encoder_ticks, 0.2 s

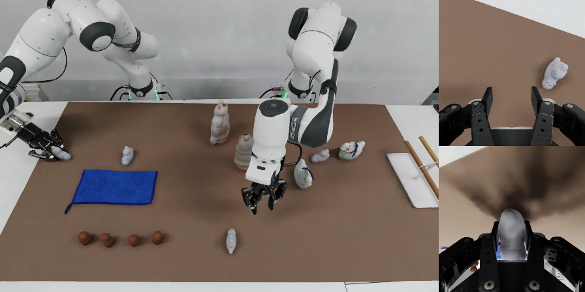R joints 6 33 -58 -118 63 95 29, 447 -673 18, 25 62 -74, -92 39 1, 36. L joints -30 33 -3 -80 16 131 -52, 734 111 139, 36 2 -93, 28 -96 8, 54. Camera 1036 -40 875, -59 2 -80, 1 100 2
2114,2423,1383,704,2765,3126,2378,36,1709,2418,2017,1140,2233,3539,1459,54

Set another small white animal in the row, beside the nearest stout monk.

2115,2420,1380,706,2763,3125,2384,0,1711,2346,2032,1054,2214,3511,1383,54
